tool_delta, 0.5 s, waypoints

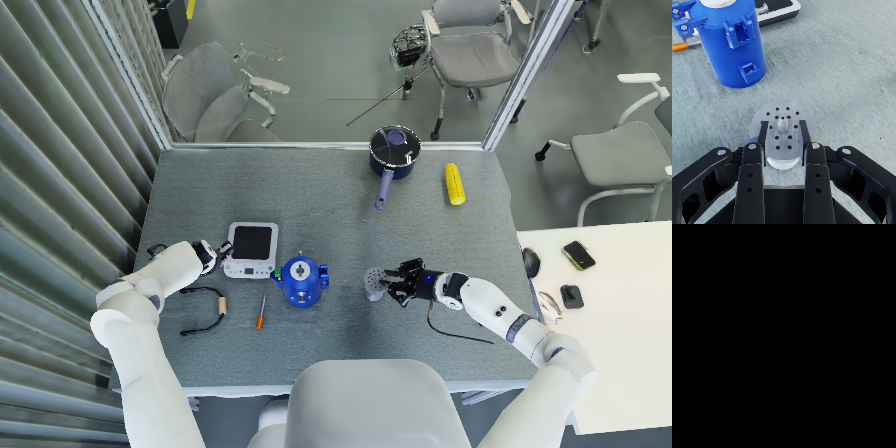R 151 1071 419, -70 61 38, 47 0 88, 29. L -312 1100 479, -3 92 40, -78 23 -58, 38. Camera 1211, 1 88 48, 100 -1 0

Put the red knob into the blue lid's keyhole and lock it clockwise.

R500500500500500500499 L568397416502544450462
